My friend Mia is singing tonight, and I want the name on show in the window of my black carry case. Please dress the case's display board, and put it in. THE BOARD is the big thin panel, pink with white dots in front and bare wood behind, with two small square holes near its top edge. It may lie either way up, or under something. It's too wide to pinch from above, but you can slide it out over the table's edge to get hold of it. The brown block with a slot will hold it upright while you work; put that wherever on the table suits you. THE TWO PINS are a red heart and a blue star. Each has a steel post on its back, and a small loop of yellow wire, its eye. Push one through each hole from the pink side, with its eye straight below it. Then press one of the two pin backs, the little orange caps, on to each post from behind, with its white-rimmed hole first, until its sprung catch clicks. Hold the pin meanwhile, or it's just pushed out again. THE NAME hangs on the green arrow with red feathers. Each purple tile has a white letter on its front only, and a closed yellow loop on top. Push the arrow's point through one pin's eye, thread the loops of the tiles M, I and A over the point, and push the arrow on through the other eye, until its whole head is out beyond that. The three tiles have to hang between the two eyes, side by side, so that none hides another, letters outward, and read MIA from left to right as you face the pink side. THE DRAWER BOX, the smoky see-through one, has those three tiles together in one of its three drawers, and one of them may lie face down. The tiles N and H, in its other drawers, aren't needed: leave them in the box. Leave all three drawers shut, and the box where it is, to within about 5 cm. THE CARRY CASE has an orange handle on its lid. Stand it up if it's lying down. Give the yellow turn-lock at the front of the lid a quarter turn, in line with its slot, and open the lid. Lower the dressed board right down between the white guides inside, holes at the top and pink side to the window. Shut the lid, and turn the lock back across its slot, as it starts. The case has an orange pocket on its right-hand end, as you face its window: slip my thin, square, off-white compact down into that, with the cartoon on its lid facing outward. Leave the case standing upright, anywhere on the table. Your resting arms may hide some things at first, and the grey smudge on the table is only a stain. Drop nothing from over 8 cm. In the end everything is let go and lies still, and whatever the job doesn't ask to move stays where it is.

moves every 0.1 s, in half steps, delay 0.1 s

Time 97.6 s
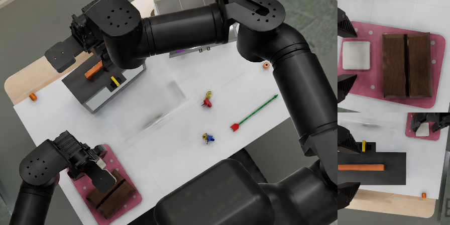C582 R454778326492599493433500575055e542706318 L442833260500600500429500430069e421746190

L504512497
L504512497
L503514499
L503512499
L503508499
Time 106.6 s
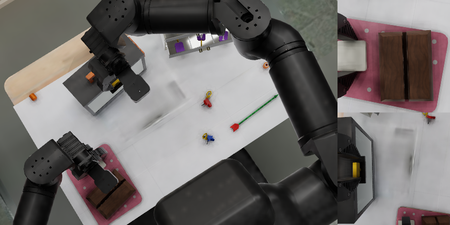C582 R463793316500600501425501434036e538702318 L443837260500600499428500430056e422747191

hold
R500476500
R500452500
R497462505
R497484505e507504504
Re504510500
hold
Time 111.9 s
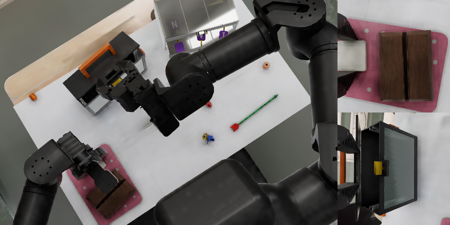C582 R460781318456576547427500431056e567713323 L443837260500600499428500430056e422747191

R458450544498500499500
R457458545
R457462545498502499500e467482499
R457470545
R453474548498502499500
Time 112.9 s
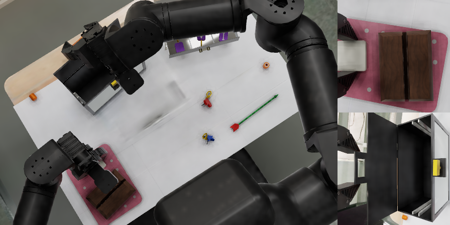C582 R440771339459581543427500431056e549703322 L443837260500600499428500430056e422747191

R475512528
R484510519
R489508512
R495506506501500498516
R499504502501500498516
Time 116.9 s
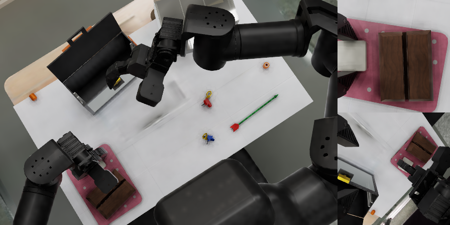C582 R472783304460588473410469530079e586725317 L443837260500600499428500430056e422747191

R531538478470524503500
R533542479468524502500
R532544480469524500500
R532546485469524500500
R531548487469524500500
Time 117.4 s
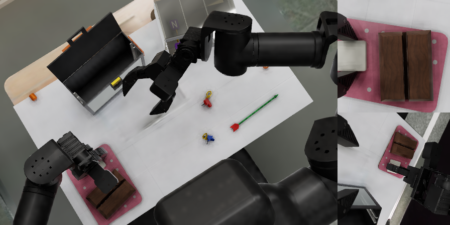C582 R479792298451577459420479556079e597729311 L443837260500600499428500430056e422747191

R530548490473522500500
R525540490478518500500
R521532490479516501500e522518475
R511520496488510501500e512514481
R509516496491508500500
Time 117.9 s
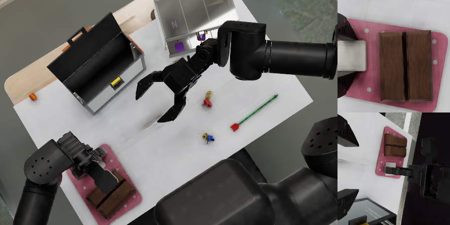C582 R485801296444568453430492571079e604732306 L443837260500600499428500430056e422747191

R504512496490508502500
R509516496491508500500
R510516498491506500500
R508514497491506500500
R508516497491508500500
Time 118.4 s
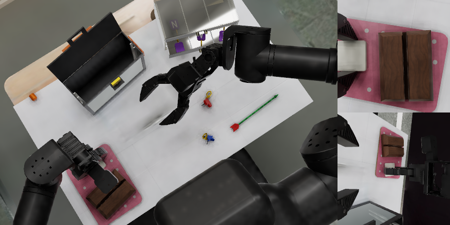C582 R487804295441564451435498576079e606733304 L443837260500600499428500430056e422747191

R506512496493506501500
R505508498
hold
hold
hold
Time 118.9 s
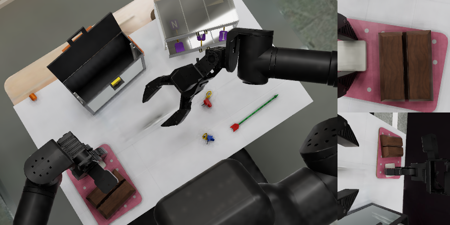C582 R488806294439562450437501578079e606734303 L443837260500600499428500430056e422746191

L502470501
L502442501503500499490
L511438514511500492490
L522450522514502485490
L537462530520504479490
L543470535524504474490
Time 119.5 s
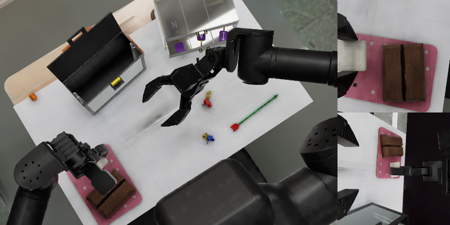C582 R488806294439562450437501578079e606734303 L447825263508599507428511431056e420744187

L544472533523502472490
L544472533523502473490
L544472533524502474490
L546474532525504472490
L542474532523504473490
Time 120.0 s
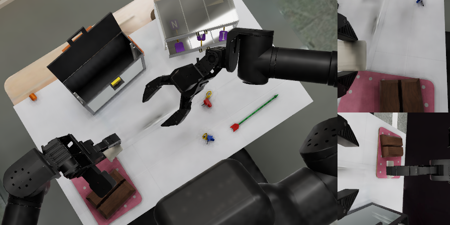C582 R488806294439562450437501578079e606734303 L460818273533590528433544440056e419743184

L539474533523502473490
L543474535523502473490
L545476532523502473490
L526486520513502484490
L520490514511502488490
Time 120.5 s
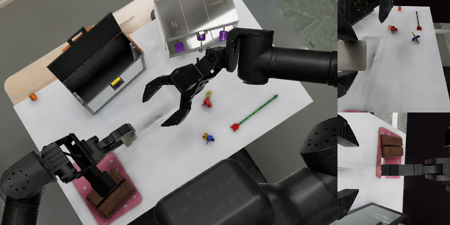C582 R488806294439562450437501578079e607734303 L471811281554572544445569453056e420745183

L527482523515502483490
L526484520514502482490
L512494511507500490490
L509494509506500492490
L514492512507500490490
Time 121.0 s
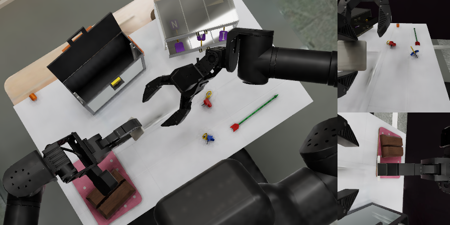C582 R488806294439562450437501578079e607734303 L476808285562561550453580461056e422746184

L512492511506500492490
L512494508505500494490
L510494507505500494490
L510494507505502494490
L510494507505502494490
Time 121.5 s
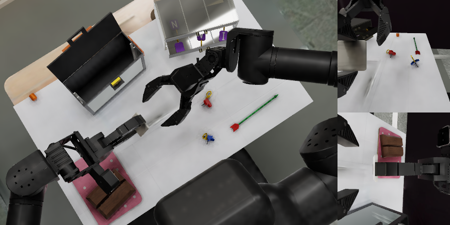C582 R488806294439562450437501578079e607734303 L480806288566553553459585466056e423748184

L507496508504500496490
L503498504
hold
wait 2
R490496493500500500495
R484494487502500501495
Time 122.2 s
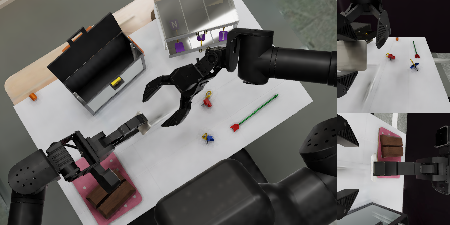C582 R488806294439562450437501578079e606734303 L481805289568550553461586468056e424748185

R480492481501500503492
R488496487500500500492
R492496489500500500492
R488494487500500500494
R488494485
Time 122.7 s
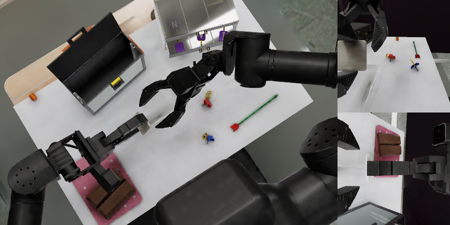C582 R485805292438562452438500579068e606735302 L481805289568550554461586468056e424748185

R490494488
R489494490
R488492492
R491492491
R494496495
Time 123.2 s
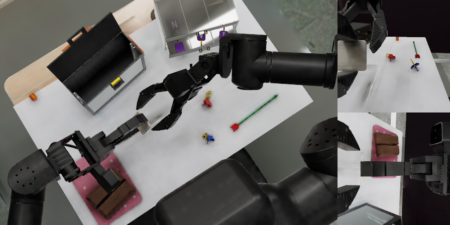C582 R483804291438562452438500579066e605735303 L481805289568550554461586468056e424748185

R496498496
R497498496
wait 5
R497498496
R497496496
R496496498500498500460
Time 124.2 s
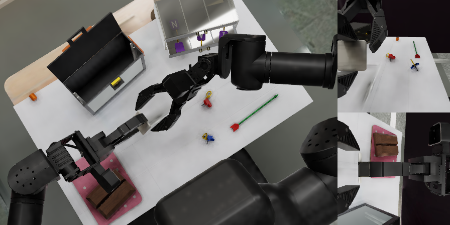C582 R482803290438562451438500579066e605735303 L481805289568550554461586468056e424748185

R498498499500500500460
R499500502500500500460
R500502500500500500460
R500502500500500500460
R500502500500500500460
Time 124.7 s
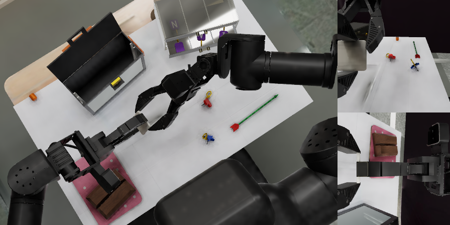C582 R482803290438562451438500578055e604735303 L481805289568550554461586468056e424748185

hold
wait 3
L500500500500500500517
L500500500500500500517
L500500500500500500515
L500500500500500500507
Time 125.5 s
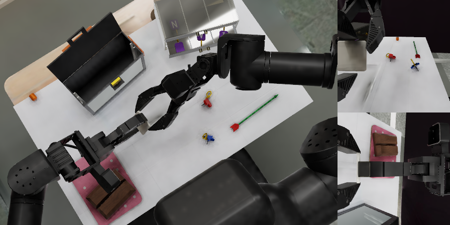C582 R482803290438562451438500578055e604736303 L481805289568550554461586468068e424748185

hold
hold
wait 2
L470478476
L439454451
L450470466
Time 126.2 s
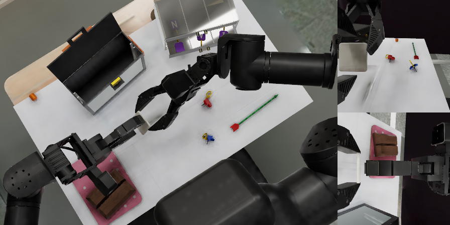C582 R482803290439562451438500578055e604736303 L477802286568550554462587468072e422747183

L487490491
L505500498
L504502497
hold
hold
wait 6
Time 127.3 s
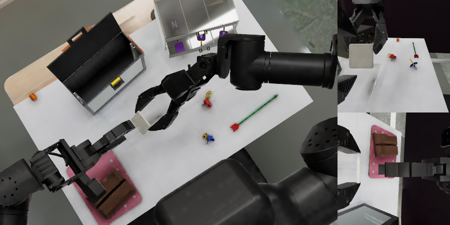C582 R482803290439562451438500578055e604736303 L473800283568550554461586468072e419743179

L501496503501500498500e500498500
L502488510502496496500e497496501
L503476520502492492500e494492499
L505462530501490489500e488488501
L506454537502486487500e486484502
L504450540501482485500e483480498
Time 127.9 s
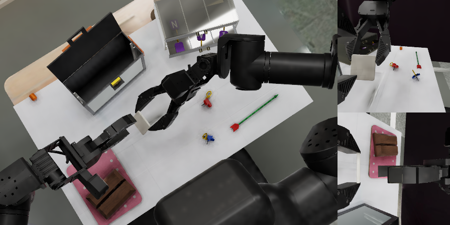C582 R482803290439562451438500578055e604736303 L475794288568545558469589467072e418741179

L503450538497478480500e482478495
L498454539493476478500e481474497
L491462536491472478500e479472496
L484472532485470477500e481470493
L477488524478468478500e481470493
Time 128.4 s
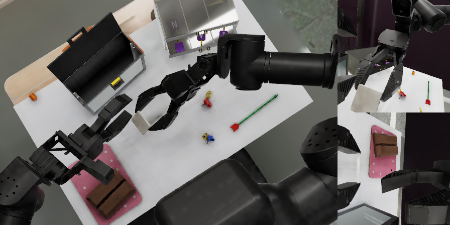C582 R482803290439562451438500578056e604736303 L474782298561535571497591458072e414735178

L470508516472464479500e480468490
L463528502468464479500e481466488
L461548485463464481500e482466486
L454566468456462485500e485466486
L457580447454462485500e487466482
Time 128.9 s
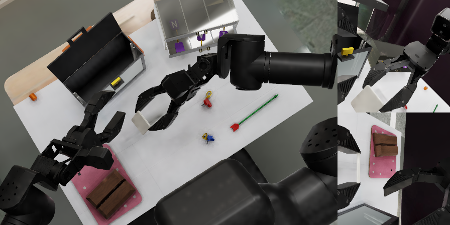C582 R482803290439562451438500578056e604736303 L465788299543547577532572439072e409727175

L459590426452464489500e488466483
L463594405448468492500e489468481
L469592388447470493500e492470480
L477584376447472493500e494474481
L486576368448476496500e497476480
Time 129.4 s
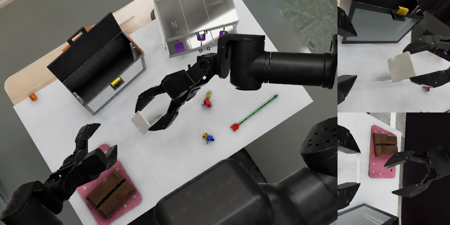C582 R482803290439562451438500578056e604736303 L456811276526576559559536428072e407720171

L491562368453480499500e497478483
L499548374459484497500e497480483
L500536386463488497500e499482484
L500524406470490498500e499486488
L501514431478494500500e500490491
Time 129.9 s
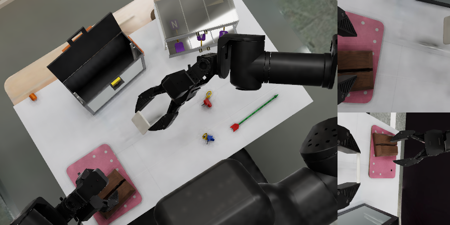C582 R482803290439562451438500578056e604736303 L455825244522593529571505430072e406715166

L500506460488496501500e500494496
L499502484e499496497
L497500496
L496500500
L496500500
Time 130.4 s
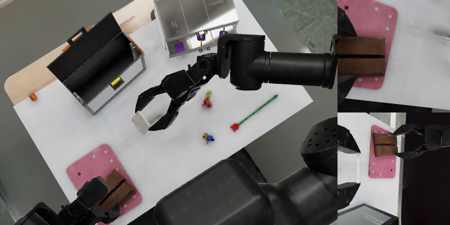C582 R482803290439562451438500578056e604735303 L456826237521595523573500432072e406714165

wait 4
R511492528504500496490 L498500499500500500536
R522484554508498493490 L500500500500500500536
R523476574511498492490 L500500500500500500529
R522478576510500489490 L500500500500500500513
R524478577510500489490
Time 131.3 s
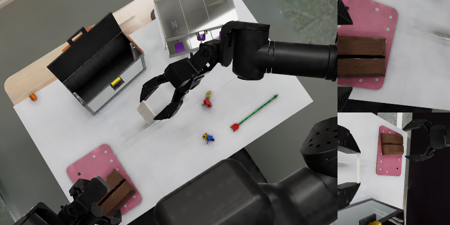C582 R486800298443567453436500577056e605732306 L456826237521595523573500432107e406714165

R524478577510500489490
R524480577512500490490
R524478577512500490490
R524478577510500489490
R517478581513500488490
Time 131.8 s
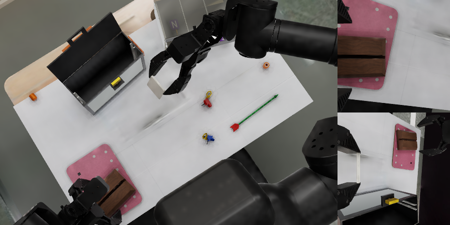C582 R493795315451576457435501576056e604726310 L456826237521595523573500432108e406714165

R510480581513500488490
R506482568509498491490e476498512
R490490564509498491490
R475492571510500489490
R474490561509500491490
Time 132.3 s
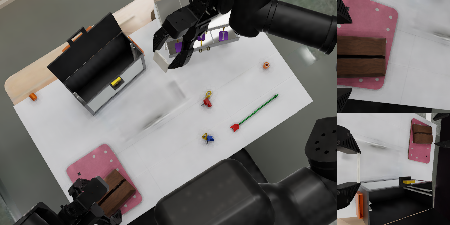C582 R494792333460584463434501575056e598724314 L456826237521595523573500432108e406714165

R465496556509500491490
R458502557509498491490
R451500552509498491490
R469498534505500494490
R473502522504500496490
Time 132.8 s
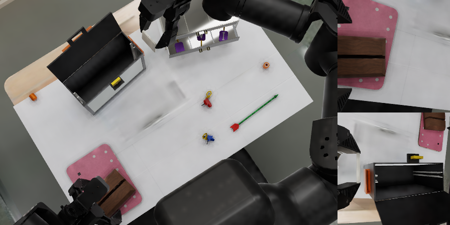C582 R486792345467589469433500574056e582724318 L456826237521595523573500432108e406714165

R475510523504500496490
R470508519504498497490
R476504517502500496490
R487500512
R490504502
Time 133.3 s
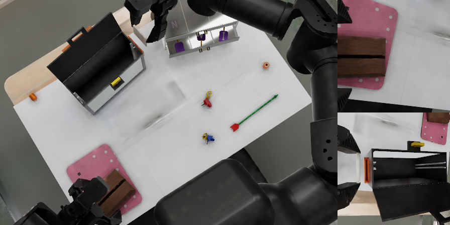C582 R480794350470591471432501574056e573724319 L456826237521595523573500432108e406714165

R493508496
R490510493
R492512494
R492512494
R494510495
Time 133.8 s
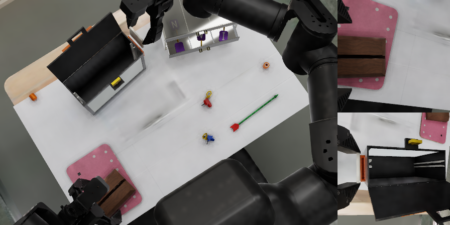C582 R477795349470591471432501574056e571724319 L456826237521595523573500432108e406714165

R497508496
R500504500
hold
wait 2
R498506499
R496508498499500502490
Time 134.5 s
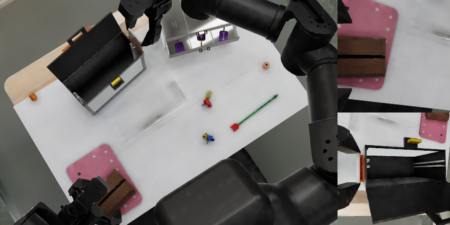C582 R476796348470591472432501574056e570725318 L456826237521595523573500432108e406714165

R496510496
R496512496496500503490
R496510496
R498510499
R498508499
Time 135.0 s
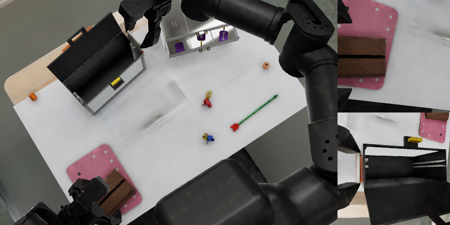C582 R476799347469590470432501574056e569726318 L456826237521595523573500432108e406714165

R498510499
R500500500
R500500500
hold
hold
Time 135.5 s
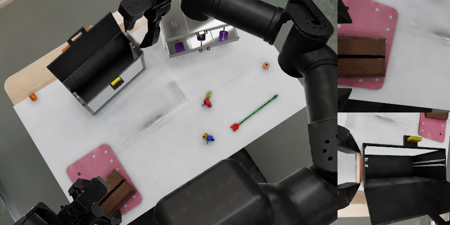C582 R475799347468590470432501574056e569726318 L456826237521595523573500432108e406714165

R501500498
R499500497
R500500496
R498498495
R499502497
R501506498
R501508498
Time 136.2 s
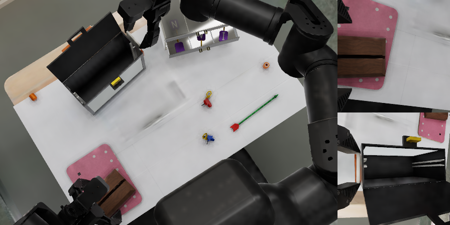C582 R475799347469590470433501574056e568726318 L456826237521595523573500432108e406714165

R501510498
R500512500
R498516499
R498512499
R501512498
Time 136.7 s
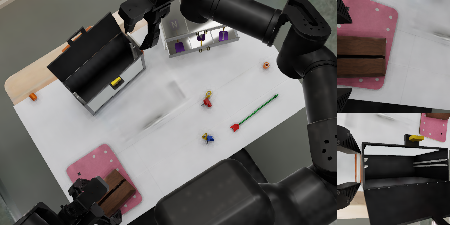C582 R475802347469590470433501574056e568727317 L456826237521595523573500432108e406714165

R499514497
R501514498
R499512497
R499514497
R501516498
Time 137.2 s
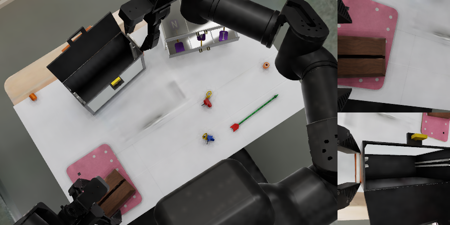C582 R475804347468590470432501574056e567728317 L456826237521595523573500432108e406714165

R501516498
R502516496
R504514497
R504514497
R504510497
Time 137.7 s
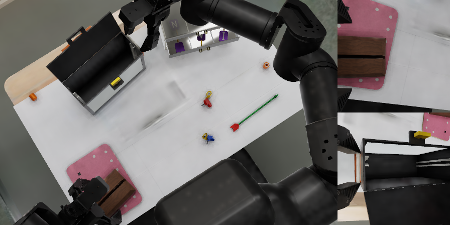C582 R475806347468590470432500574056e566728316 L456826237521595523573500432108e406714165

R503506499
R503504499
R503504499
R503504499
R503504499
R503504499
R503504499
R503504499
hold
R503502499501500498514 L506522505
R503502499501500498513 L512546508
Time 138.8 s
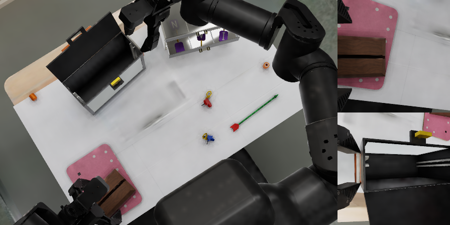C582 R475807347468590470432501574056e566729316 L456827237521595523573500432108e406714166

R501500498500500500511 L516550504498502499500
R495492502501498503505 L512544499
R496492504 L508530502
R496492504 L504520500
R496490504 L502510501500500500460
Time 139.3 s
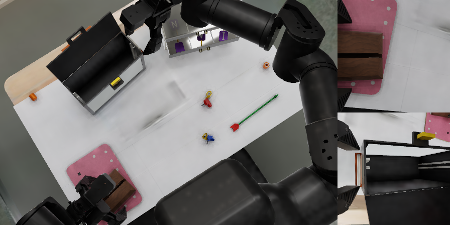C582 R476809346469590470432501573067e566729316 L458836239521595522572500431108e407720171

R494490504 L500504500500500500460
R494490504 L501502498500500500460
R494490504 L501502498500500500460
R494490504 L503498499500500500460
R494490504 L503498499500500500460
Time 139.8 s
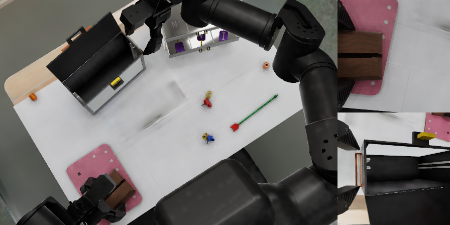C582 R476809346469590470432501573067e566729316 L458837239521595522573500431090e407721171

R495492502
R497494501
R507486508
R514478516
R514476521
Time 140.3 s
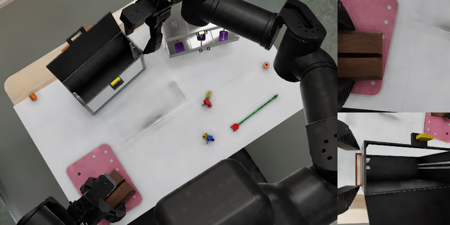C582 R476807347469590470432501573067e567728316 L458837239521595522573500431090e407721171

R511478514
R508482511
R508486511
R508486511
R507486508
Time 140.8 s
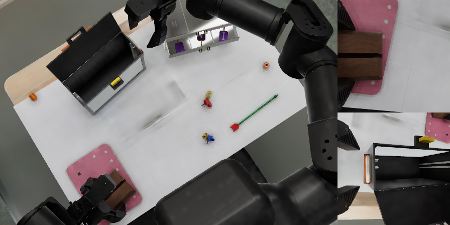C582 R479803350469590470432501573067e569727317 L458837238521595522573500431090e407721171

R506486510
R505490507
R502494505
R499496502
R499496502
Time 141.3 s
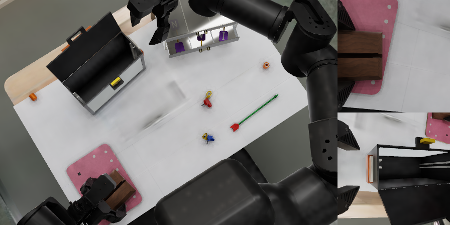C582 R480801351469590470432501573067e570726318 L458837238521595522573500431090e407720171

hold
hold
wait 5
R509500496498512504482 L503470504
R519502494498524508482 L503440508
R527508491496524507486 L503434517
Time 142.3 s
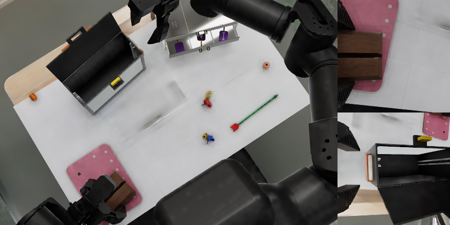C582 R481800352465589472436499577060e573726317 L459834237521595521573499431090e407720171

R527508487495522506494 L513458545504496500490
R527506487496524507500 L526482560502494501490
R528506489496522507500 L527488565502496501490
R526508489496522507500 L520494566502494501490
R523506489496524507500 L521500569502492501490
